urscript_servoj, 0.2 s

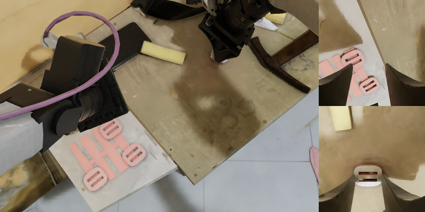R joints 19 136 109 -48 -29 -42, 447 -56 25, 7 53 -85, 91 -38 -16, 41. L joints -21 78 42 -22 -9 -41, 286 161 72, 55 -5 -83, 30 -92 25, 51. Camera 7 -3 708, 41 10 -91, 4 -99 -9
servoj([0.3274, 2.3686, 1.9025, -0.8360, -0.4984, -0.7393]) # right
rq_move(134) # right
servoj([-0.3705, 1.3616, 0.7333, -0.3805, -0.1522, -0.7114]) # left
rq_move(106) # left

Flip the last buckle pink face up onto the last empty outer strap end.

servoj([0.2994, 2.2047, 1.7483, -0.7180, -0.6025, -0.4821]) # right
rq_move(153) # right
servoj([-0.3567, 1.2511, 0.6674, -0.2971, -0.0366, -0.5804]) # left
rq_move(110) # left
